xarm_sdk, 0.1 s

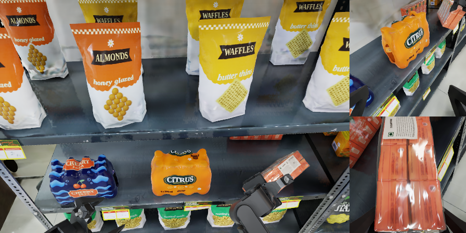R 432 -271 106, 61 -41 -68, -77 -49 -40, 66. L 327 211 191, 66 -66 -35, -74 -65 -16, 99. Camera -14 29 869, 73 -1 -68, -4 -100 -2
right.set_servo_cartesian([432.2, -270.5, 106.0, -149.5, -38.4, -77.7])
right.set_gripper_position(562)
left.set_servo_cartesian([327.1, 211.5, 190.6, -154.7, -67.5, -72.1])
left.set_gripper_position(841)

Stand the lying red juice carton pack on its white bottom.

right.set_servo_cartesian([446.8, -258.5, 100.0, -160.7, -40.9, -73.8])
right.set_gripper_position(385)
left.set_servo_cartesian([327.1, 211.5, 190.5, -154.8, -67.5, -72.0])
left.set_gripper_position(849)
